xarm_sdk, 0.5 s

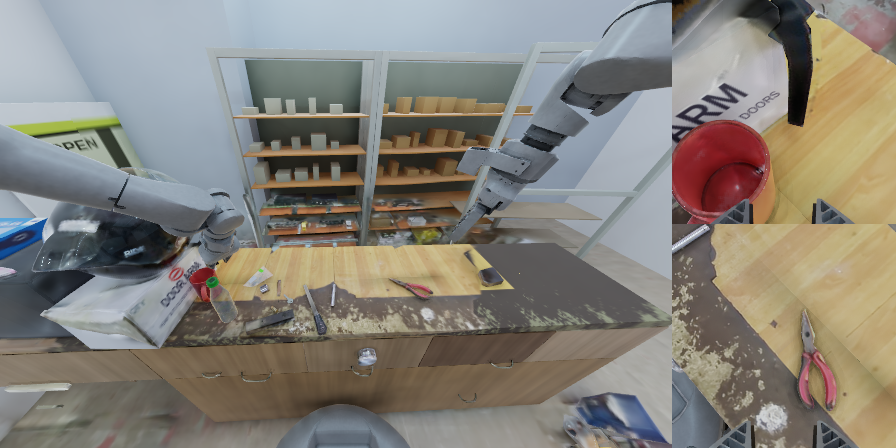R 472 -300 334, 17 20 -97, 76 -64 0, 32. L 546 432 159, 36 45 -81, 75 -66 -3, 32. Base. Camera 48 27 636, 84 0 -54, -1 -100 0
right.set_servo_cartesian([471.6, -300.1, 333.7, -180.0, -15.1, 49.9])
right.set_gripper_position(224)
left.set_servo_cartesian([545.7, 432.5, 158.9, -178.1, -35.4, 47.8])
left.set_gripper_position(224)
base.move(0.0, 0.0, 0.0)

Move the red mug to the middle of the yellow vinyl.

right.set_servo_cartesian([471.4, -300.0, 333.7, -179.9, -15.1, 49.9])
right.set_gripper_position(237)
left.set_servo_cartesian([548.5, 440.0, 152.1, -178.6, -36.1, 51.2])
left.set_gripper_position(233)
base.move(-0.2, 0.1, 0.0)
